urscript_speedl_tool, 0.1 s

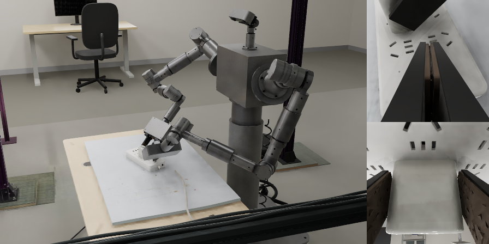R -178 796 1784, -56 70 -44, 61 0 -79, 47. L -129 800 1725, -31 62 72, 92 0 39, 0. Camera 851, 0 34 94, 100 0 0

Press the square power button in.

speedl(in_tool([0.000, 0.000, 0.000, 0.00, 0.00, 0.00]), a=5) # right
rq_move(248) # right
speedl(in_tool([-0.009, 0.000, 0.004, 0.00, 0.00, 0.00]), a=5) # left
rq_move(255) # left
